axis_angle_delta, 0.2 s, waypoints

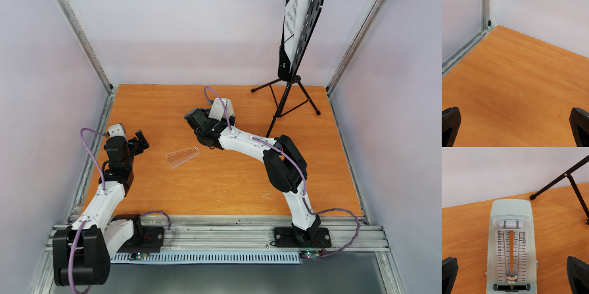R 442 -5 177, 88 -30 -38, -31 -95 2, 91. L 330 344 172, 90 20 -38, 29 -93 21, 92. Camera -172 6 942, 51 -1 -86, 0 -100 1

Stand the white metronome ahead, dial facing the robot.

right position: 2.2 -0.4 -0.4; rotation: 0.19 0.06 0.98 1.3; gripper: 8.5
left position: 0.0 0.0 0.0; rotation: 0.24 -0.76 0.60 0.1; gripper: 9.2
